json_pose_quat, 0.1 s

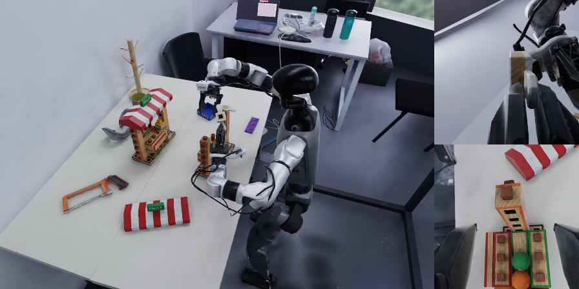R 322 33 280, -5 76 -65, 97 -12 -21, 49. L 239 125 308, 18 -80 57, 9 -57 -82, 5. Camera 13 864 972, 23 -68 -70, -95 -31 0
{"right": {"position": [0.322, 0.033, 0.280], "rotation": [0.344, -0.709, -0.567, -0.241], "gripper": 0.049}, "left": {"position": [0.239, 0.125, 0.308], "rotation": [0.080, -0.058, 0.459, -0.883], "gripper": 0.005}}

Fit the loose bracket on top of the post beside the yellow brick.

{"right": {"rotation": [0.344, -0.709, -0.568, -0.240], "gripper": 0.050}, "left": {"position": [0.257, 0.125, 0.320], "rotation": [0.062, -0.118, 0.286, -0.949], "gripper": 0.000}}
